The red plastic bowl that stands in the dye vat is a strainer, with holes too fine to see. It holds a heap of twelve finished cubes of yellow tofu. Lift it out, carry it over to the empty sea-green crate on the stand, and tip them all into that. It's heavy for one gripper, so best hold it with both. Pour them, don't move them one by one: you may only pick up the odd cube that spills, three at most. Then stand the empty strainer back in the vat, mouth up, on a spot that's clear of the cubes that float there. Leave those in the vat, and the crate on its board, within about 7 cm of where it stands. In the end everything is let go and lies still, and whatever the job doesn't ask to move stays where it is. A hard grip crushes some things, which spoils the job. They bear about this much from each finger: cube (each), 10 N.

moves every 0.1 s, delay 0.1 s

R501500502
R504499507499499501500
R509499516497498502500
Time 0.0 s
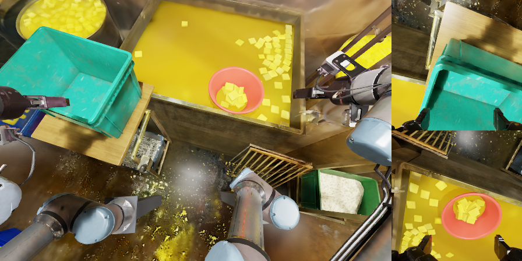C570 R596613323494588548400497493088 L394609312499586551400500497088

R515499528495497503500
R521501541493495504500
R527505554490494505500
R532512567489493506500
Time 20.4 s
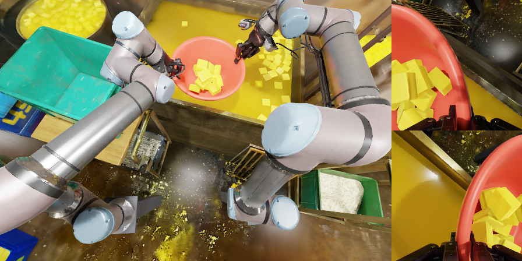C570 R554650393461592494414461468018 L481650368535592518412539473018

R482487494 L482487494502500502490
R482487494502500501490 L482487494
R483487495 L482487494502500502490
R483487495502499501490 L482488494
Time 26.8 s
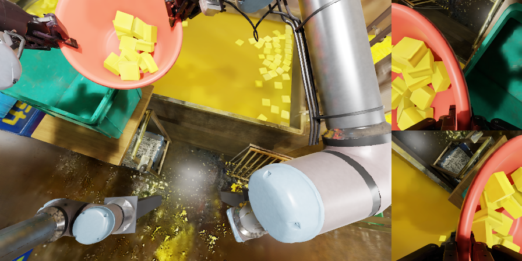C570 R484588372452585519418463457018 L411589347526585545408537484018

R477498504 L477496503
R477499504 L477497504
R477500505 L477499505
R477502506 L477501506
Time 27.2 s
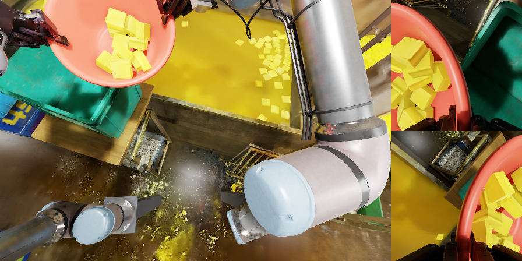C570 R479587372452585520418463457018 L406587348526585545408537484018

R476503507 L476502507
R476504507 L476503507
R476504507 L476504508
R476505507 L476504508
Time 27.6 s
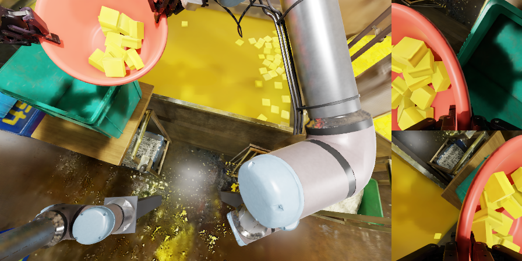C570 R473586373452585520418463457018 L400587349526585546408537484018

R476505508 L476504508
R476505508501500500490 L476504508500500501490
R476506508 L476505508501500501490
R476506508502500500490 L477505508
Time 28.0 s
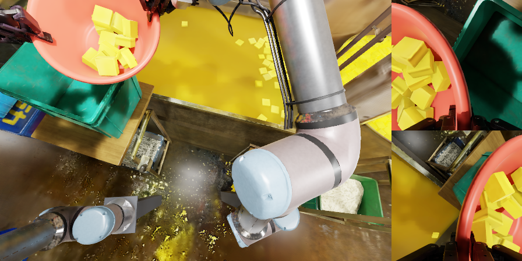C570 R467587375451585520418463457018 L394587350526585546408537484018

R476506509503500500490 L477505509502500501490
R476506509503500501490 L477505509503500501490
R476506510503500501490 L476505509503500501490
R476506509503500501490 L476505509503500501490
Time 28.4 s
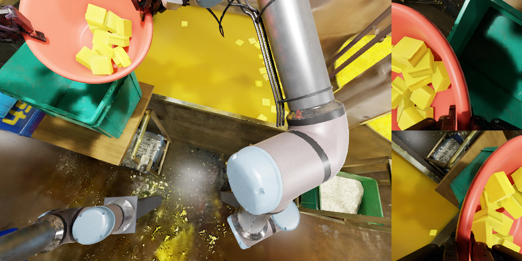C570 R461587376451584522418464456018 L389587351525584547408536485018

R477507509503500501490 L477506509503500501490
R477507509504500501490 L477507509503500502490
R477507509504500501490 L477507510504500502490
R476507510505500501490 L476507510505500502490
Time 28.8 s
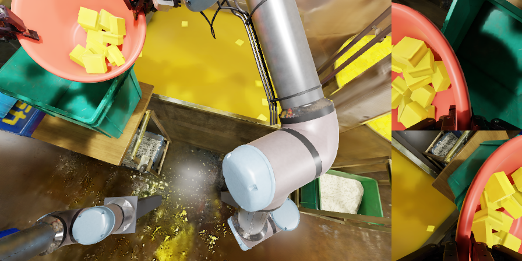C570 R456588378450583524418464455018 L383588353524583550408536486018

R476507510505500501490 L476507510505500502490
R476506510506500501490 L476507510505501502490
R476507509506500502490 L476506509505501502490
R476507509506500502490 L476506509505501502490
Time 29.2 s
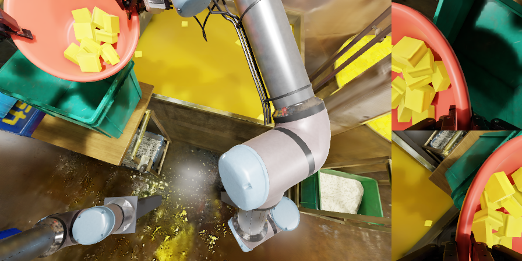C570 R450588379449581528419465453018 L377588355523581554407535487018

R476507509506500502490 L476507509505500502490
R476508509506500502490 L476507509506500502490
R476508509506500502490 L476507509506500502490
R476508510506501502490 L476507509506500503490
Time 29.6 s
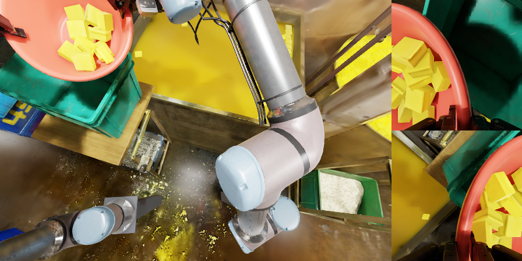C570 R444589381447579532420466451018 L371589357522579558406534489018

R476508510506501502490 L476507510507500503490
R476508510507501502490 L476507510507500503490
R476508510507500502490 L476507510507500502490
R476508509507500502490 L476507509507500502490
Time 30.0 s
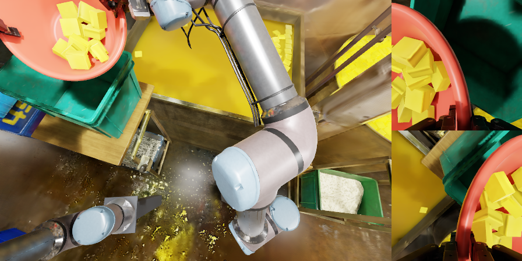C570 R439589383446576537420467450018 L366589358520576562406532491018

R476508509507500502490 L477507509506500502490
R476508509507500502490 L477507509507500502490
R476508509507500502490 L477507509507500503490
R476508509508500502490 L476507509507500503490
